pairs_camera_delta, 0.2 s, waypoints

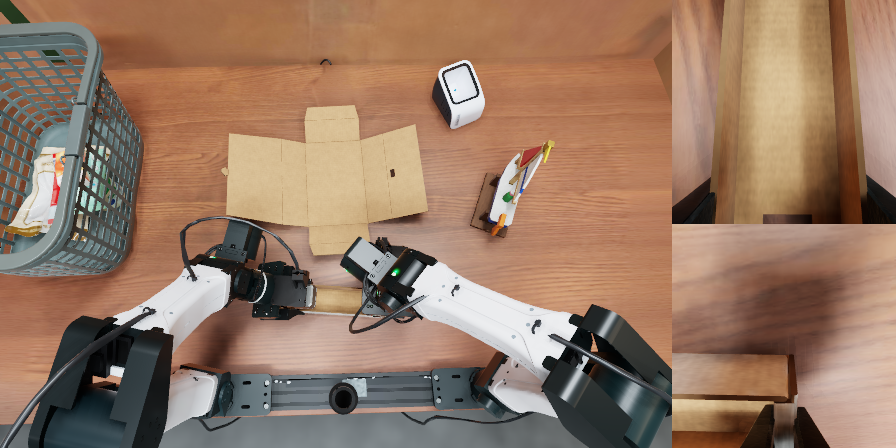R 96 154 757, -1 32 95, 100 7 -1, 9. L -75 149 773, 62 30 73, -7 94 -33, 53. Camera 793, 0 -33 -95

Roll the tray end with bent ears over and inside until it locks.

R: grip=-4 | L: grip=-3
